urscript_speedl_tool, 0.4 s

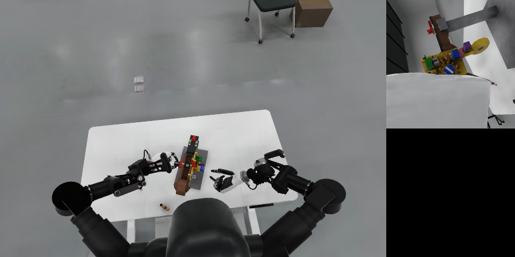R 69 1013 332, -74 17 65, -7 94 -33, 40, tips -59 129 185, -67 185 196, -55 135 143, -77 133 138, -98 136 136. L -102 1013 381, 63 76 -17, 21 4 98, 20, tips 24 138 190, 30 176 202, 30 137 150, 52 135 148, 72 138 148. Camera 1229, -2 87 50, 100 2 0

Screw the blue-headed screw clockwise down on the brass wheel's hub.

speedl(in_tool([-0.001, 0.002, 0.002, 0.00, 0.00, 0.00]), a=5) # right
rq_move(125) # right
set_thumb([0.000, 0.000, 0.000]) # right
set_index([0.000, 0.000, 0.000]) # right
set_middle([0.000, 0.000, 0.000]) # right
set_ring([0.000, 0.000, 0.000]) # right
set_little([0.000, 0.000, 0.000]) # right
speedl(in_tool([0.000, -0.001, 0.001, -0.05, -0.01, 0.03]), a=5) # left
rq_move(255) # left
set_thumb([0.000, 0.000, 0.000]) # left
set_index([0.000, 0.000, 0.000]) # left
set_middle([0.000, 0.000, 0.000]) # left
set_ring([0.000, 0.000, 0.000]) # left
set_little([0.000, 0.000, 0.000]) # left
